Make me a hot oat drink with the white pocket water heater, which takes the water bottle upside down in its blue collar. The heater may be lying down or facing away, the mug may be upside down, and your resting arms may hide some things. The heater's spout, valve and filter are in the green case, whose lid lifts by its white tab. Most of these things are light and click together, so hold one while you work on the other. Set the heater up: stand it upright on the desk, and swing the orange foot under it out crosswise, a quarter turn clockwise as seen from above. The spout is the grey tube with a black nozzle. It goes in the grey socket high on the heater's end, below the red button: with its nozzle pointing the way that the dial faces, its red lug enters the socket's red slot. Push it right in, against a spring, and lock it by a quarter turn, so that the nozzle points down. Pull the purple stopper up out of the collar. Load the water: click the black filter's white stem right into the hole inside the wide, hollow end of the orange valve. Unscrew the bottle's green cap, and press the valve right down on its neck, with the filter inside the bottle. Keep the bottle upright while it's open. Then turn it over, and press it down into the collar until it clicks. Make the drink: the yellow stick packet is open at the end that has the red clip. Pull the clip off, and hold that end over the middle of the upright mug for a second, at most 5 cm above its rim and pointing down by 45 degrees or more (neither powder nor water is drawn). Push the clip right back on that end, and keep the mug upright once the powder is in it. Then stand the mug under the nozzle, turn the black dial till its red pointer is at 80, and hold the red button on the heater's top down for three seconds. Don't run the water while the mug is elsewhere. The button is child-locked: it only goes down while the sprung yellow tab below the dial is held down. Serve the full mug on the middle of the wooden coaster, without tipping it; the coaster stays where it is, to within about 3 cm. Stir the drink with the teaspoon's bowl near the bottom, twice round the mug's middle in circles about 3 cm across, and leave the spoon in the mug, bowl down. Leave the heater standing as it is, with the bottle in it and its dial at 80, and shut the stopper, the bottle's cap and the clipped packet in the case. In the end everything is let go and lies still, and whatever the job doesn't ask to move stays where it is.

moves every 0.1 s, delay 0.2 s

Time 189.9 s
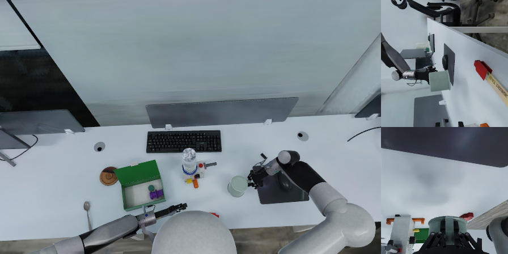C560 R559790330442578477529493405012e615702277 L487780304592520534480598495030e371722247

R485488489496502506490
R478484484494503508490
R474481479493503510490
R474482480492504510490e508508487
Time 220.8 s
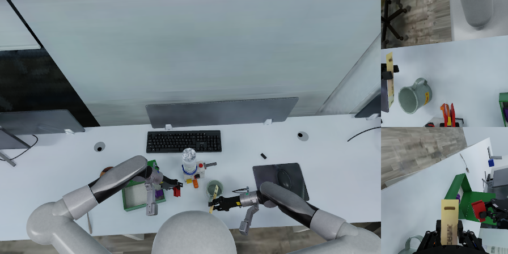C560 R514776304409540489459417537026e622710263 L478776323550586493413550496016e385701280

R503491507482500505490
R503491509483500505490
R503492510483500505490
R504492511483500505490
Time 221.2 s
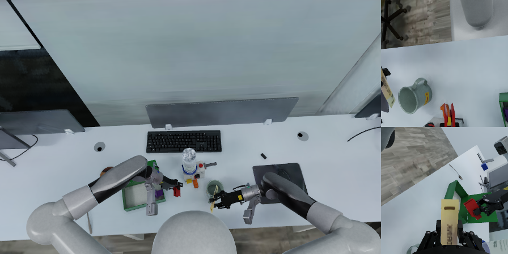C560 R515770307406526480467428561026e619710270 L478776323550586493413550496016e385701280

R504493511483500504490
R504493512483500504490e491504516
R504493512483499505490e491508514
R504494511483500505490
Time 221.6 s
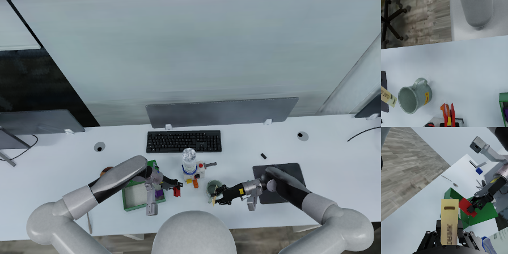C560 R517766311404514475472441576026e616710277 L478776323550586493413550496016e385701280

R502499505490500502490
R501502501
hold
hold
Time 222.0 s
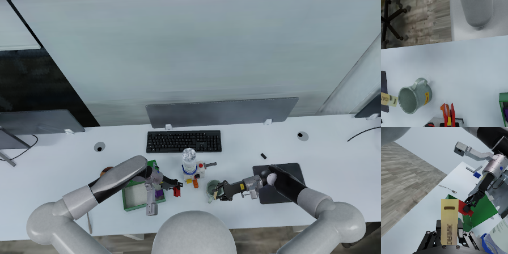C560 R517765314404506474474453584026e613711281 L478776323550586493413550496016e385701280

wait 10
R499504495508500498490
R497508490515500495490
R497506489517500496490
R497506489517500496490e515510474
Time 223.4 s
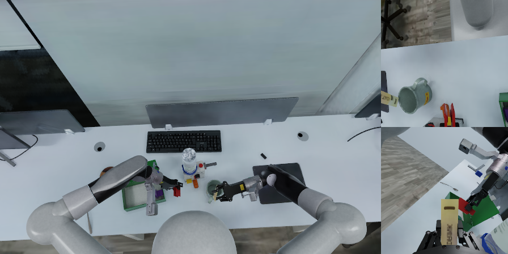C560 R517768311405515474471442576026e615712277 L478776323550586493413550496016e385701280

R497507489517501495490e514510474
R497508489517501496490
R497509490517500496490
R497509491517500495490
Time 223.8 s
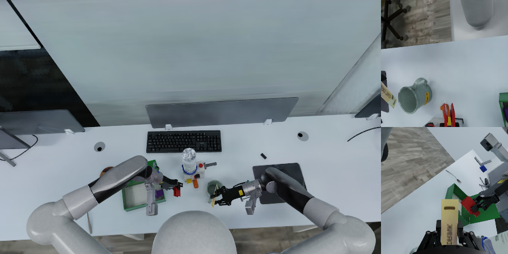C560 R516771308406527479466428561026e620714269 L478776323550586493413550496016e385701280

R498510492517501495490
R498510493517501496490
R498511493517500496490
R498512494517500495490
